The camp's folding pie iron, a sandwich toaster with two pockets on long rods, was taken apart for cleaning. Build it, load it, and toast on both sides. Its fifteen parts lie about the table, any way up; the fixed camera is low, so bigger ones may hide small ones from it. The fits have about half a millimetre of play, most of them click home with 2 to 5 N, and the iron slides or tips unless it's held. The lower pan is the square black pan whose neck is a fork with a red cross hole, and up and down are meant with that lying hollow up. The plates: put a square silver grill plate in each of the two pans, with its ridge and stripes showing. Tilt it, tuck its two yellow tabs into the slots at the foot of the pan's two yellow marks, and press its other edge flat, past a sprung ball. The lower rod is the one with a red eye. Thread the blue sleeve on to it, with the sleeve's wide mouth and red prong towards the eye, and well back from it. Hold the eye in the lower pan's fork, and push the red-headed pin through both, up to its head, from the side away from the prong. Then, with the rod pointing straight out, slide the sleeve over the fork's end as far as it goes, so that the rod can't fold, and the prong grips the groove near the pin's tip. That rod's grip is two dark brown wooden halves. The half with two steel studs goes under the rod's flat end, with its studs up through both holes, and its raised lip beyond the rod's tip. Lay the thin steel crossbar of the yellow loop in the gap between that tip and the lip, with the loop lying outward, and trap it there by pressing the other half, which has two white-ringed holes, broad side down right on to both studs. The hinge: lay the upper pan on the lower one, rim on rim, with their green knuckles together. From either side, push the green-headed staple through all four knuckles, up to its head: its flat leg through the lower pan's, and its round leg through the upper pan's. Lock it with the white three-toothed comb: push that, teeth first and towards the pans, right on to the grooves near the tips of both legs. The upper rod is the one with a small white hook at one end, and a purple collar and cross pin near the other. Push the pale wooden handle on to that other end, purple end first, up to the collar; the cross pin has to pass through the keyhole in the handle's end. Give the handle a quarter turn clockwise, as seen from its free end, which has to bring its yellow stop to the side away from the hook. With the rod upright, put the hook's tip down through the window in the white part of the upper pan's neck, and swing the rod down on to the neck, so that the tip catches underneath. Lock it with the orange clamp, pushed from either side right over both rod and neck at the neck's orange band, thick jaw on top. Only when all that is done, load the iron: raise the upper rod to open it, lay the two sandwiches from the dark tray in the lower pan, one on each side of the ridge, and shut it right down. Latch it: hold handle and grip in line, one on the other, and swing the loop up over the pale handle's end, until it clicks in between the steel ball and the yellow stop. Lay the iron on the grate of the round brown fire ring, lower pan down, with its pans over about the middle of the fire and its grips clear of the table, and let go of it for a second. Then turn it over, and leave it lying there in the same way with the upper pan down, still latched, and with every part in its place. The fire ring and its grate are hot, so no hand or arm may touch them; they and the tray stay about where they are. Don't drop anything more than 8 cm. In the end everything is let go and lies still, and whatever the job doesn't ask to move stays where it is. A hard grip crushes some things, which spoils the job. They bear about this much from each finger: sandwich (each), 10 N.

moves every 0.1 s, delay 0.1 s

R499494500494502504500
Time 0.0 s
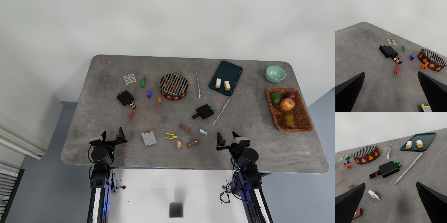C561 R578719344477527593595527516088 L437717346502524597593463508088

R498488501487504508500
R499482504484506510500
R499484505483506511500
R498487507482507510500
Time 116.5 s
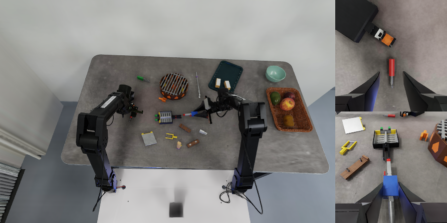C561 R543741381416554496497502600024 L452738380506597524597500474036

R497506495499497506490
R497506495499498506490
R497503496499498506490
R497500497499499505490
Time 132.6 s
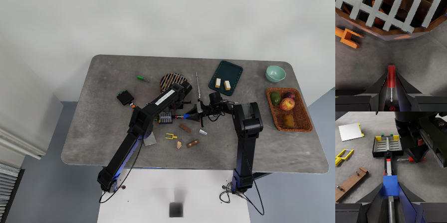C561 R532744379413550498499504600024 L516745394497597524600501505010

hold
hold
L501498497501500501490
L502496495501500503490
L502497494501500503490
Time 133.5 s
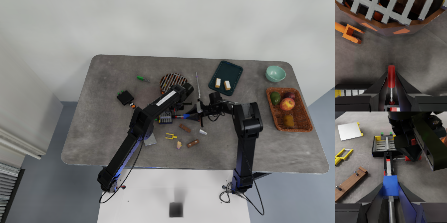C561 R532744379414550498500503600024 L516744392495597525600504505010

L501501495
L501501496
L501501496
L501500493
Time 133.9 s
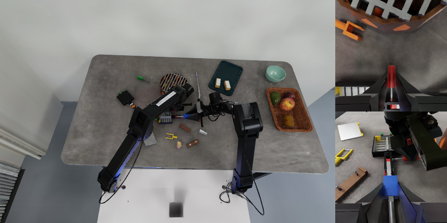C561 R532744379414550498500503600024 L516744391495597525600504505010

L501501489
L501501487
L503501486
L503502487
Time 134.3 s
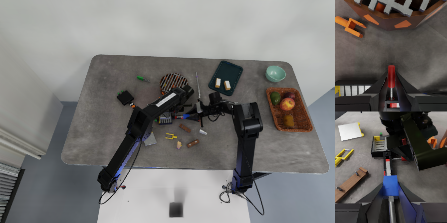C561 R532744378413550498499504600024 L516744390494596528600504506010

R501500502 L504502487
L504501488
L504502487
L504502486497501499490
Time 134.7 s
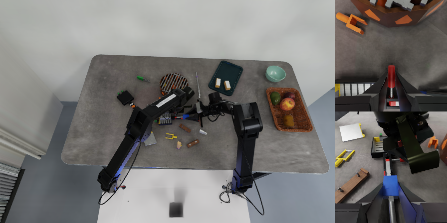C561 R531744378413550497499504600024 L516744388494596529600504507010

L504502486497501499490
R501500502 L505502485496502499490
R501500502 L505502486496502500490
R501500502 L505502486496502500490
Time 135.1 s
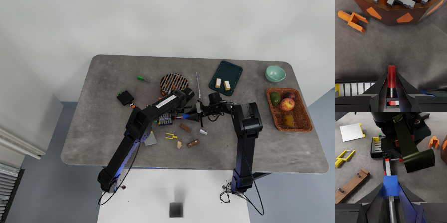C561 R531744378413550497499504600024 L516744388494595530600504507010

L505503487495502500490
L505503487495502499490
L505503486495502499490
L505504487495502499490
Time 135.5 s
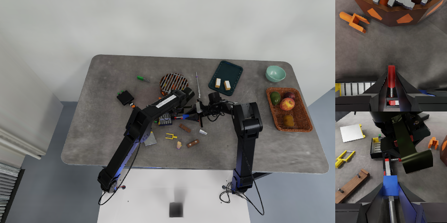C561 R531743378413550497498504600024 L516743388493595530600505508010

L505503487495502499490
L505503488495502499490
L504503489496502499490
R500500502 L504502491496501499490
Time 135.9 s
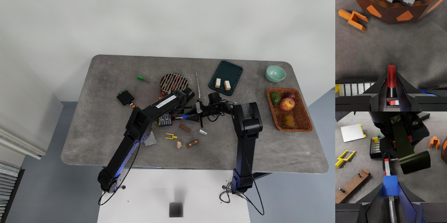C561 R531743377413550496498505600024 L516744387493595529600505507010

R500500503 L504502492497501499490
R501500504 L504502493497501499490
R501501504 L505503494497501498490
R501501504 L505502494497501499490
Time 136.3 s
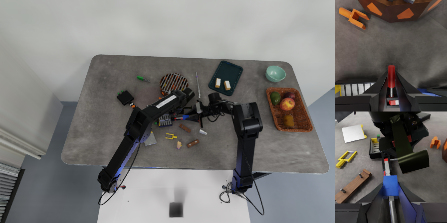C561 R531743377413549496498505600024 L515744386493596529600505507010

R501501504 L505502494498501499490
R501501504 L505503494
R501501504 L505503495
R501501505 L505502495
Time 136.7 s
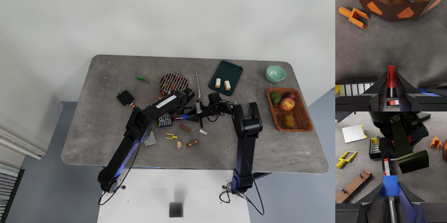C561 R531743377413549495498505600024 L515744386493596528600505507010

R501500505 L505502495
R501500505 L505502495
R501500505 L505502495
R501500505 L505502495
R501500505 L505502495
R501500505 L505502494498501495490
R501500505 L506503493498501491490
R501500505 L507502492498501489490
R501500505 L507502493498501488490
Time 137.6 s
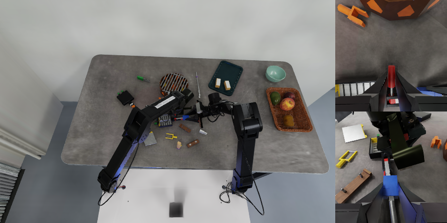C561 R531744377413549495498506600024 L515744385497596529600501507010

R501500505 L508502492498501488490
R501500505 L508502493498500487490
R501500505 L508502493497501491490
R501500505 L508502494497501494490
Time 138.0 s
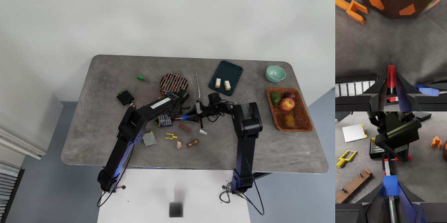C561 R531744377413549495497505600024 L515744384507595530599490508010

R501500505 L508502494497502496490
R501500505 L508501494497502496490
R501499505 L508501495497502496490
R501499505 L508501495497502496490
R500499505 L508501495497502497490
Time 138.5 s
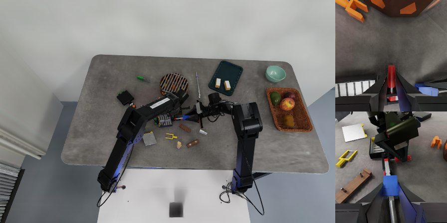C561 R531744377413549495498505600024 L516744384508595530599489509010

R500499505 L508501495498502497490
R501500505 L508501495498502497490
R501500505 L508502495498502497490
R501500505 L508502495498502497490
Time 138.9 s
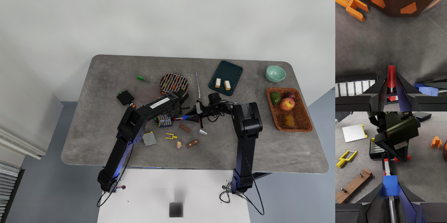C561 R531744377413549495497505600024 L515744384508595529599489509010

R501500505 L508501496498502497490
R501500505 L508501496498502497490
R501500505 L504500498499501498514
R501500506 L500499501500500500500
R500500505 L501499501500500500512
L494499510504498502500
L493500511504497502500
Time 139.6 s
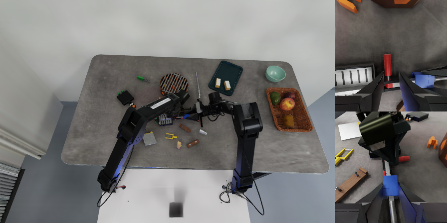C561 R531744379414550498499502600024 L518744381511596526599487507023

L493501511504497502500
L493501511504497502500
L491492508503495501500
L491482504502492500500
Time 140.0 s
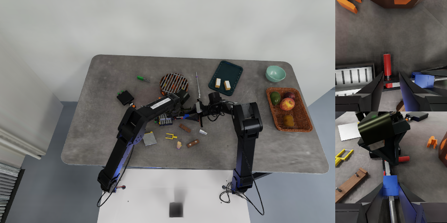C561 R531744379414550498499503600024 L518743381511596526599487508023

L490481502500487499500
L491485504499483498500
R500500496 L492490510500479497540
R500500496 L492492512500477497540
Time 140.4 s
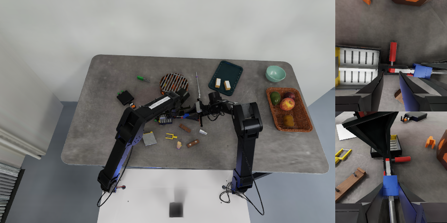C561 R531744379414551499500502600024 L516739377510597521597486522030

R500500496 L491494513499476497540
R499500497 L490497513499475498532
R499499498 L489499512499475498519
R499499498 L490499512499475499508
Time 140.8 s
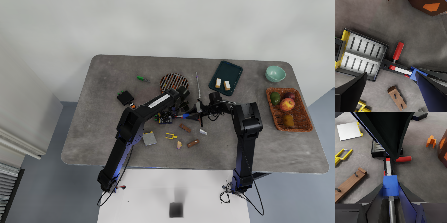C561 R531744379414551498500503600024 L516737377509598516587484547082

R499499498 L491498513499476499500
L490499512499476499500
L489499511499476499500
L489499512499475500500
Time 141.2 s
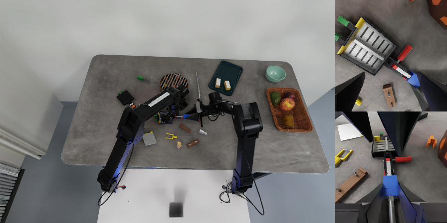C561 R531744379414551498500503600024 L515736376509599512570486570086

L489499512499475500500
L488499511499475501500
L489499511499476501500
L489499511499476501500
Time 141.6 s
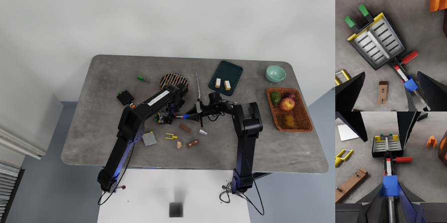C561 R531744379414550498499504600024 L514735375508599507548490587086

L488499510499475501500
L488499510499475502500
L488501510499476502500
L488502510499476503500
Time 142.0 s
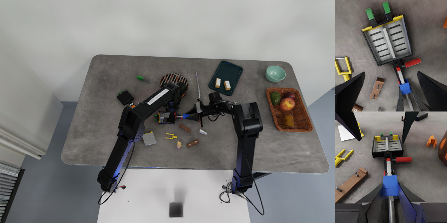C561 R531744379414550498499504600024 L513734374508600503523495597086

L489505511500480503500
L490508511501484503500
L491510511502487503500
L491510512502489503500
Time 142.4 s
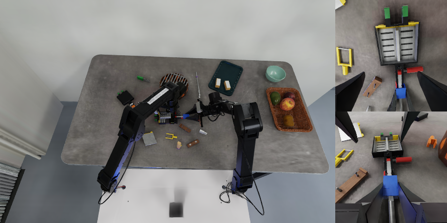C561 R531744379414550498499504600024 L512735373506600499502501600086

L491507513503493502500
L492504514504496502500
L492503514505498502500
L493501514505498502500
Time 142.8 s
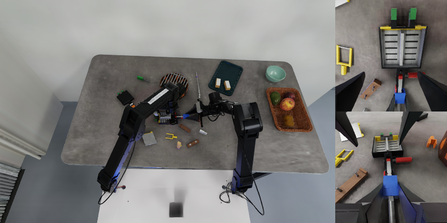C561 R531744379414550498499504600024 L511737373506600498496503600086

L493501514505498502500
L492500514505498503500
L493501511504498503500
L496501506503499502500
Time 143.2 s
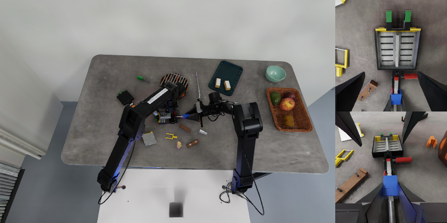C561 R531744379414550498499504600024 L510737375505600500494500600086

L498502503
L499501501
hold
hold
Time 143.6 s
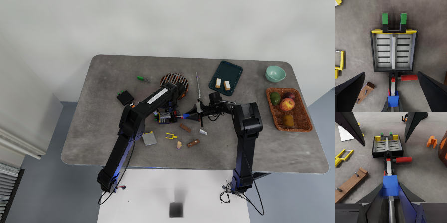C561 R531744379414550498499504600024 L509737376504600502494498600086

hold
L499506501499500500500
L499511502498500501500
L498514503
L499511501
L500508502499501501500
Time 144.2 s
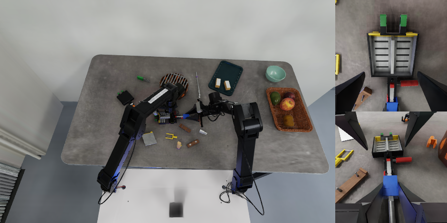C561 R531744379414550498499504600024 L509741377503600501493499600086

L500508501
L499509500
L499508500
L500507500
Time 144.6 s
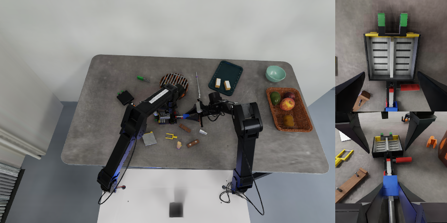C561 R531744379414550498499503600024 L509743377502600500493500600086

L500505500500501500460
L500502500500501500460
L500501500500501500460
L500501500500501500460
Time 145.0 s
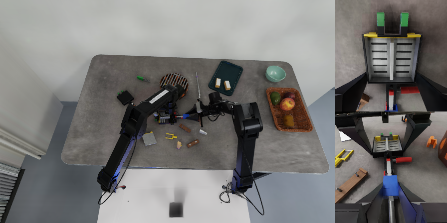C561 R531744379414550498499503600024 L509745377502600500493500600076

L500501500500501500460
hold
hold
hold
hold
